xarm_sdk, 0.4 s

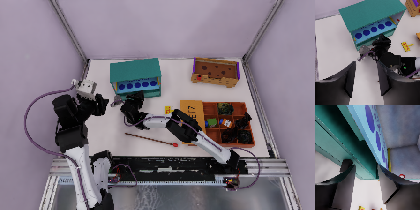R 404 161 79, 99 6 -15, 16 -34 93, 46. L 226 289 320, 91 -28 -32, -29 -96 0, 43. Camera -159 29 954, 49 3 -87, 1 -100 -2
right.set_servo_cartesian([403.5, 161.2, 79.3, 98.9, -19.9, 90.3])
right.set_gripper_position(437)
left.set_servo_cartesian([226.4, 288.8, 320.4, 179.7, -71.4, -16.8])
left.set_gripper_position(406)

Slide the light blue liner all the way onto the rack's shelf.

right.set_servo_cartesian([391.7, 163.7, 115.8, 104.8, -43.3, 85.6])
right.set_gripper_position(434)
left.set_servo_cartesian([226.4, 288.9, 320.3, 179.6, -71.4, -16.7])
left.set_gripper_position(413)
